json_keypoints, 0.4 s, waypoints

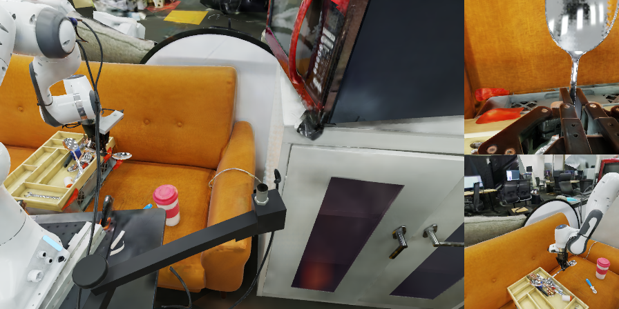R 573 38 262, -9 -1 -100, -95 30 8, 9. Camera -339 -469 1073, 73 -4 -68, -6 -100 0
{"arm": {"points": [583.5, 39.2, 381.4, 586.5, 33.7, 260.7, 559.0, 42.3, 263.1]}}

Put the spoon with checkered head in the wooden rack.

{"arm": {"points": [578.8, 152.5, 432.5, 566.5, 142.7, 313.1, 555.0, 159.0, 314.6]}}
